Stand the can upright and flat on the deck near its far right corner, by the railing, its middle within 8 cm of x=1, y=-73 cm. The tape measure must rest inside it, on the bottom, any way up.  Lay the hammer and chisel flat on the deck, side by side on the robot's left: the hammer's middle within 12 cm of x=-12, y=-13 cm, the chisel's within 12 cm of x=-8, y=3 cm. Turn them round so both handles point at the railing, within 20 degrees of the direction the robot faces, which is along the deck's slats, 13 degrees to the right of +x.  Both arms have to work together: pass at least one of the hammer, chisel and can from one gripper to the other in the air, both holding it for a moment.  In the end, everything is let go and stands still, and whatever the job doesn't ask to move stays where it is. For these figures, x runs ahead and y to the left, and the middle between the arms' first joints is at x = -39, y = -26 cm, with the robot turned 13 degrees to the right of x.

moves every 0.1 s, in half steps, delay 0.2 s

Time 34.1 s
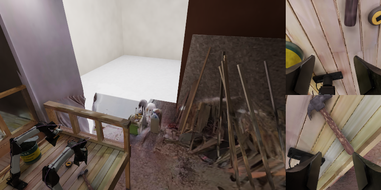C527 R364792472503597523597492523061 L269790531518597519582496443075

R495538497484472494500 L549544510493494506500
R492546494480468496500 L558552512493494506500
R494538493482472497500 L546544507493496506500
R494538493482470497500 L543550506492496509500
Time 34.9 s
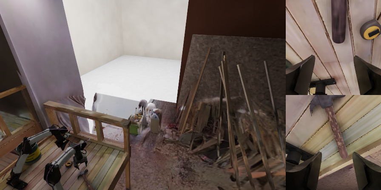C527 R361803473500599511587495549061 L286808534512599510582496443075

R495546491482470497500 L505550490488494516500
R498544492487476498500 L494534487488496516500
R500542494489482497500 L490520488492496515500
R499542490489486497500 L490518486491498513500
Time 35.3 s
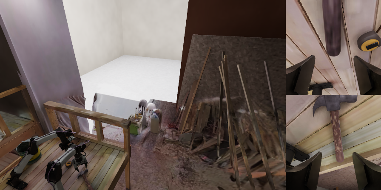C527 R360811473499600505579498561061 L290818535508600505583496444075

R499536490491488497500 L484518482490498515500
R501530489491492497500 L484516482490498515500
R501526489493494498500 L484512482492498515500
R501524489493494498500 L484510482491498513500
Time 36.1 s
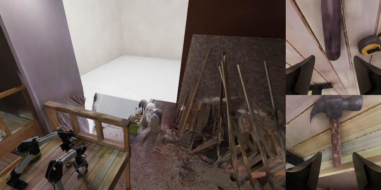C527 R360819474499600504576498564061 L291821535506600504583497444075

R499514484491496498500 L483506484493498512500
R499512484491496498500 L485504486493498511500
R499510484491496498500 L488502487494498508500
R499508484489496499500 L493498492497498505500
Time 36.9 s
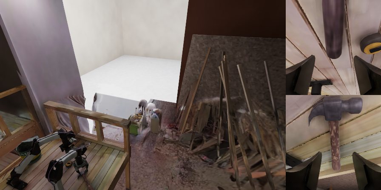C527 R360821474499600504576498565061 L289822534501600501584499445075

R499506484491496498500 L495498497
R499504484491496498500 L497498497
R499506482489496499500 L495498497
R499506482489496499500 L497498497
R499504482489496499500 L497498497
R499506482489496499500 L497498497
R499504482489496499500 L497498497
R500516479489496499500 L495504497
R501528477489498499500 L494510495
R504554472489498499500 L494530495
R508572471491500498500 L496548495
R508584477493500498500 L502560501502500499500
R510588485 L511558509507500494500
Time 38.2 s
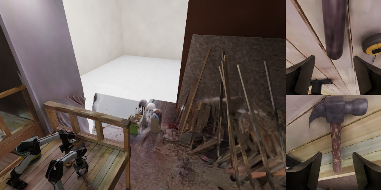C527 R359827472499600502576500565061 L287827531497600497584501445075

R510576493 L514556512508500491500
R510564497 L514558511508500491500
R508542500 L514544512508500491500
R508528498 L514534512508498491500
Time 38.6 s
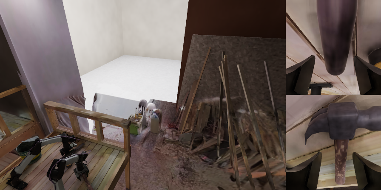C527 R360839470499600501576501565061 L286838530495600495584501445075

R508516491495498497460 L514520512508500491460
R506512486493498498460 L511516507507500494460
R504510480491498498460 L512514505504500493460
R504508478491498498472 L512514505504500493460
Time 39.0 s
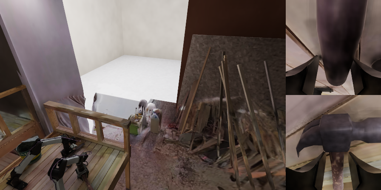C527 R360842472499600504576498565029 L286840531495600497584503445043

R504508478491498498472 L512514505504500493460
R504508478491498498472 L512514505502500493460
R504508478491498498490 L512514505504500493490
R504508478491498498490 L512514505504500493490
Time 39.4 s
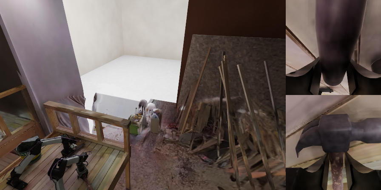C527 R360842472499600504576498565029 L286840531495600497584503445043

R504508478491498498490 L512504505504500493490
R503508480491498498490 L512494505504500493490
R503508480491498498490 L512466505503498491490
R504508480491498498490 L514436504503498491490
R503508480491498498490 L514436506503498491490
R503508480491498498490 L514414506505492490490
R504508478491498498490 L509404502502486491490
R503508480491498498490 L501418496500488494490
R502508479491498498490 L504426499502476491490
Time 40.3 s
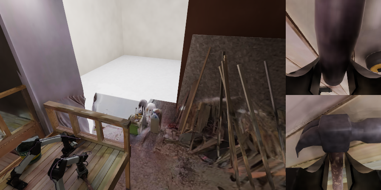C527 R360842472499600504576498565029 L289832534499600501585502448043

R504508478491498498490 L501442498500466492490
R504508480491498498490 L507440504501454489490
R503508480491498498490 L516440512506448484490
R503508480491498498490 L517452516505444482490
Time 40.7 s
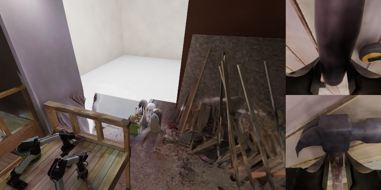C527 R360842472499600504576498565029 L290825534500600503591501458043

R502508479491498498490 L514460519503440482490
R502508479491498498490 L516462525503438482490
R504508480491498498490 L519464530505438482490
R504508480491498498490 L522470533504438480490
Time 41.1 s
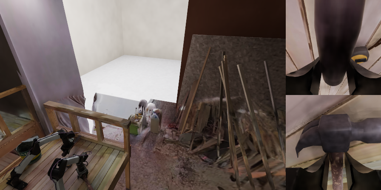C527 R360842472499600504576498565029 L292823535502600504599499483043

R503508480491498498490 L527478534504438480490
R502508479491498498490 L527498536503442482490
R504508478491498498490 L527516536502446487490
R504508480491498498490 L522540531498458492490
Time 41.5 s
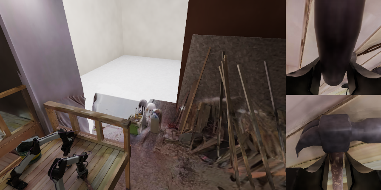C527 R360842472499600504576498565029 L294823536503600505599497511043

R503508480491498498490 L516556525495470497490
R503508480491498498490 L513558523495478497490
R504508480491498498490 L511530522498484494490
R503508480491498498490 L509516522500490494490
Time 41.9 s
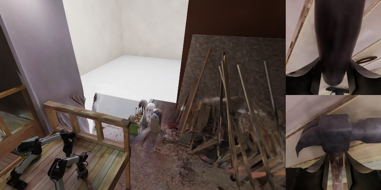C527 R360842472499600504576498565029 L295832537499600501596501527043

R503508480491498498490 L509510522502492493490
R502508479491498498490 L509512522502494493490
R504508480491498498490 L507510523502494493490
R504508478491498498490 L509504522502496493490
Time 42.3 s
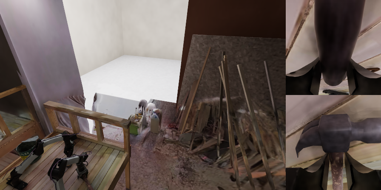C527 R360842472499600504576498565029 L295838537497600499596504529043

R502508479491498498490 L509500524503496491490
R503508480491498498490 L509498522504496493490
R502508479491498498490 L506502519502496493490
R503508480491498498490 L506504519502496493490
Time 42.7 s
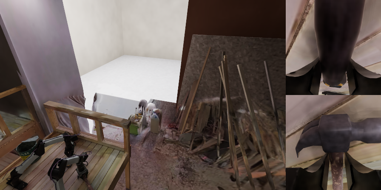C527 R360842472499600504576498565029 L296840537496600498595504530043

R504508480491498498490 L504504520502496493490
R504508480491498498490 L504504520502496493490
R502508479491498498490 L504504520502496493490
R502508479491498498490 L504504520502496493490
R503508480491498498490 L504504520502496493490
R503508480491498498490 L504504520503496495490
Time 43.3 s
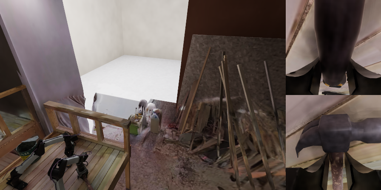C527 R360842472499600504576498565029 L296840537497600498595504530043

R503508480491498498490 L503504518
R504508478491498498490 L503502516
R503508480491498498490 L501502512
R503508480491498498490 L501502510
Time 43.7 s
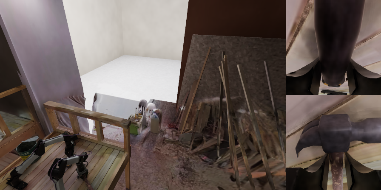C527 R360842472499600504576498565029 L296840538499600497595502531043

R503508480491498498490 L501502510
R503508480491498498490 L501502510
R503508480491498498490 L501502510
R503508480491498498490 L501502510
R504508478491498498490 L500502508
R504508480491498498490 L500502508
R503508480491498498490 L500502508
R503508480491498498490 L500502508
R504508480491498498490 L500502508
R504508480491498498490 L498502509
R503508480491498498490 L498502507
R502508479491498498490 L498502507
R503508480491498498490 L498502507
R504508478491498498490 L498502507
R504508480491498498490 L498502507
R503508480491498498490 L498502507
R502508479491498498490 L498502507
R502508479491498498490 L498502507
R502508479491498498490 L498502507
R504504480491498498490 L498500507
R503498480491498498490 L497498505
R502472479491498498490 L497492505502500501522
R503448480491498498490 L497486505502500501522
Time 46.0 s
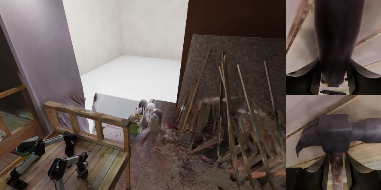C527 R360842472499600504576498565029 L297840539499600497595502531043

R500418479491496498490 L497482505502500501521
R499390482491496498490 L495480497
R498378486495496497490 L493482490
R484374488497486497490 L487462483498502501500
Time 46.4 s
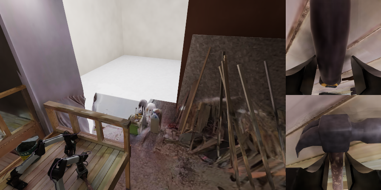C527 R360838472499600501576500566029 L298838542501600502595498532064

R469380480495478497490 L483442478499502498500
R455402476493470498490 L474416474503502495500
R449418476495464497490 L473378481511502486500
R451432477497464497490 L478352490517502480500
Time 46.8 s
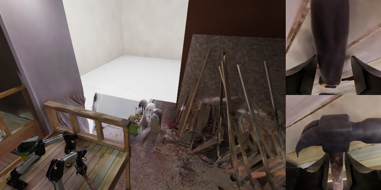C527 R357826474499600503570499571029 L296839541499600500595501532064

R453436483499466496490 L472348491520502477500
R455438488501466496490 L463364488520504482500
R455438490503466495490 L452384479514504485500
R470440490503474497490 L463412482512506490500
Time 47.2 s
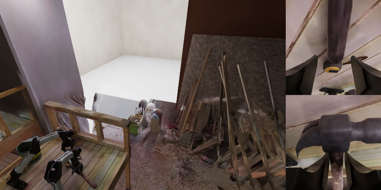C527 R349824474498600501555500583029 L293821541507599509594490534064

R472438491503474497490 L461412480512506490500
R471438492503472497490 L456408480512508490500
R460436493505468494490 L445398475514508490500
R469440493505472494490 L453404476514508490500
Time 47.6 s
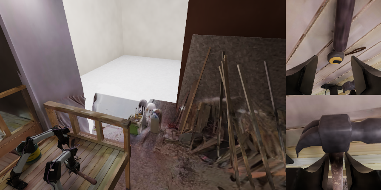C527 R343822475498600501543500590029 L287812540510599513593486534064

R471440492505474494490 L450402473514508490500
R472440491505472496490 L449404469512508492500
R465438494507468496490 L440404466510508493500
R473440493507474496490 L448418465508508493500
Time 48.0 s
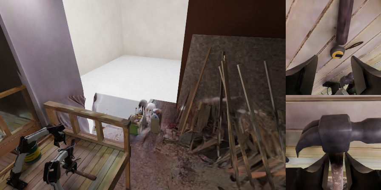C527 R337821476498600501529500596029 L281801541515597520592479533064

R472440496507474496490 L442414461508508493500
R470440496507472496490 L440414453507510496500
R462440497507468496490 L433408451507510496500
R470444496507474496490 L444420452505510496500
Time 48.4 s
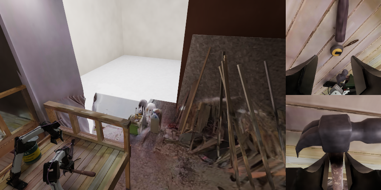C527 R330820477497600502515498599029 L275790542518594527591473532064

R470446498507472496490 L440416451507510494490
R466448500507470496490 L435412450510512493490
R459448502507466496490 L428406448512514492494
R454448505507464496490 L416414443515518494500
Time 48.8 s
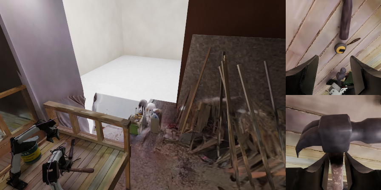C527 R324818477496600503501497600029 L267783541518594530591473531055

R452452506507462494490 L411430441514520498500
R452456508505462494490 L408450437511524501500
R452462506505464494490 L408470437507524504500
R454462507505464494490 L411482439506524507500
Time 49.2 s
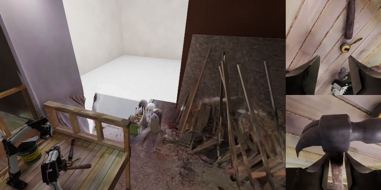C527 R314816479495600505481494598029 L253773539518591538591470527055

R453460510507464494490 L413486440508526506500
R465460508507472496490 L440484447509524502500
R462460511507472496490 L442482451511522503500
R460460512507472496490 L440482453511522503500
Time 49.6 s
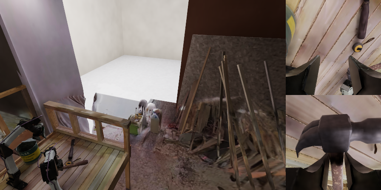C527 R306816480494600504464494593029 L237773535515591539594475524055

R448460515510468497490 L428484455514520504500
R458460513510472497490 L446484460513518502500
R456462513510472497490 L448482459514520504500
R451462517512470499490 L445484462516518506500
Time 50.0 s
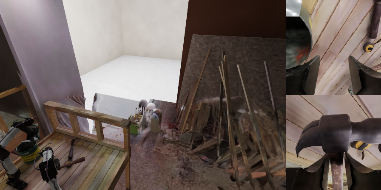C527 R299816481494600504452494587029 L224773532511591541595479521055

R441462518512466499490 L430486462517516508500
R453460516512472499490 L450486467514516504500
R449460519513472500490 L454482470516516506500
R446462522513472500490 L449486469515516508500
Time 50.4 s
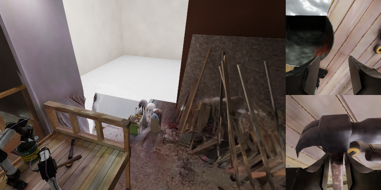C527 R290817481494600503439493579029 L212772529506590544596483521055

R434464524513466500490 L436488467515512510500
R443462519513472500490 L454486470517514508500
R441462518513470500490 L456484471517514509500
R437462521515470502490 L453486474516514512500
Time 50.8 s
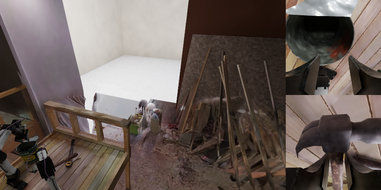C527 R282818483493600503429493570029 L199772526500589546597488523055

R426462524515466502490 L438486473517512514500
R441462520515472502490 L458488479514514511500
R433464522515470502490 L465492481514516511500
R428464524516468504490 L469498486514516511500
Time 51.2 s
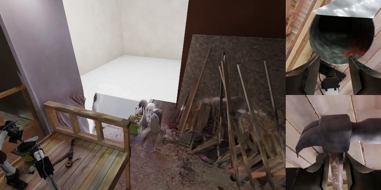C527 R272819485492600503419492559029 L187772523494588547597494525055

R415466529518466505490 L460502485512512513500
R412478526516462504490 L471512492512512511500
R413490524513464502490 L483518499511514509500
R430486523513470502490 L497514503511514507500
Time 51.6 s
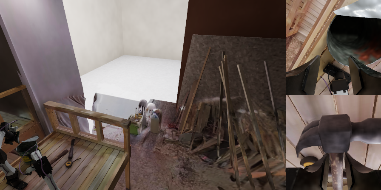C527 R262822487492600503411491546029 L178775522489588547597498525055

R449502519510478499490 L506512505512512505500
R463510517507484496490 L510508505511512503500
R468506520508490498490 L513508502511510503500
R472504519506492500490 L513498502511510503500
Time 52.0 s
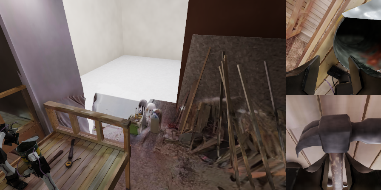C527 R255830488495600500406495535029 L176780522489589545597500524055

R477498515506496500490 L515494500511510503500
R476490518509496503490 L516488499511510503500
R476488518509498503490 L516490497511510503500
R477488515507498504490 L517492495511510501500
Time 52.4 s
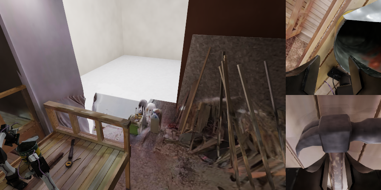C527 R254837488499600497405500533029 L176782523489588546597500523055

R477492513507498502490 L517492495509510502500
R478494511505498503490 L517490495509510502500
R478494509503498503490 L517488495511510501500
R479498508 L517488495511510501500
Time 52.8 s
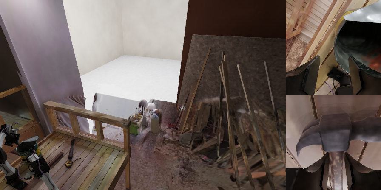C527 R254839489501600498405501533029 L176782523489588546597500523055

R479500508 L517488495511510501500
R481502506 L519488494511510501500
R481506506501498502490 L519488494511510501500
R481506506 L517488495509508502500
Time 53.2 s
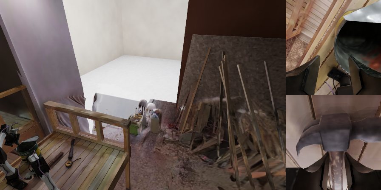C527 R254839489501600498405501533029 L176782523489588546597500523055

R481506506 L516490497508508500500
R482506503 L516492497508508500500
R484506503 L516492499508508500500
R488506501 L516492499508508500500
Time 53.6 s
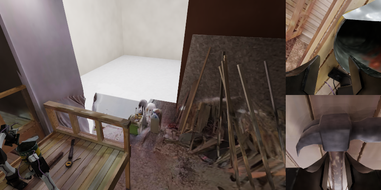C527 R253839490500600498405501533029 L176781523488588547597501523055

R489506499 L516490499508508500500
R489506499 L516490497508508500500
R489506499 L516490497508508500500
R489506499 L516490497506508500500
R489504499 L516490497508508500500
R491504498 L516490497508508500500
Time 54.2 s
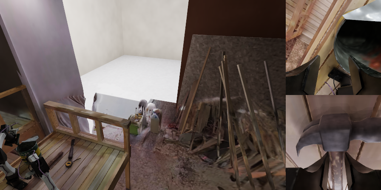C527 R252839490500600499405501533029 L176782523488588547597501522055

R493504498 L516490497506508500500
R493504496 L516490497508508500500
R493504496 L516490497508508500500
R493504496 L516490497508508500500
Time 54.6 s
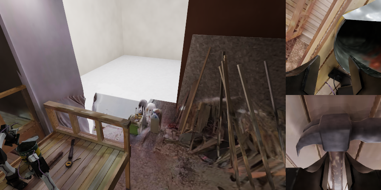C527 R252839490500600499405500533029 L176782523488588547597501522055

R493504496 L516490497508508500500
R493504498 L516490497508508500500
R494504495 L514492498506506500500
R494504495 L511494501
R494504495 L505500503
R494504495 L503504503
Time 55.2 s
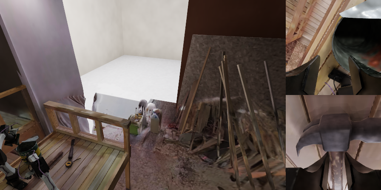C527 R252839490500600499405500533029 L177780522489586550598501520055

R494504495 L503504503
R494504495 L503504503
R495504497 L503502503
R495504497 L503502503
R495504497 L503502503
R495504497 L503502503
R495504497 L503502503
R497504497 L503502503
R497504497
R499504496
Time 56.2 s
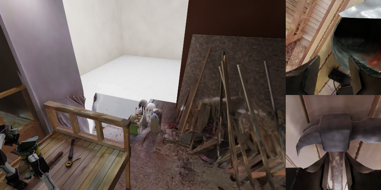C527 R252839490500600499405500532029 L178780523489586550598501520055

R499504496
R499504496
R499504496
R499504496
R499502496
R499498496
R499494496500498500527
R497488497500498500527
R499480498500498500524 L498508501
R504468501 L499512502498500499500
R513444502 L494532508493502498500
